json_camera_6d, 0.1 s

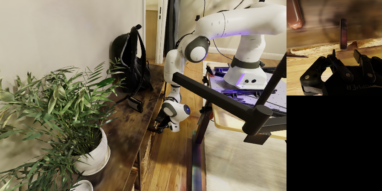R 114 269 1143, -47 53 71, 43 -56 71, 54. Camera 656, 0 -79 -62
{"arm": {"position": [0.114, 0.269, 1.143], "rotation": [-0.769, -0.639, -0.039, 0.430, -0.560, 0.708], "gripper": 0.054}}

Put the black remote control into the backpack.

{"arm": {"position": [0.102, 0.267, 1.149], "rotation": [-0.761, -0.648, -0.038, 0.438, -0.556, 0.706], "gripper": 0.054}}
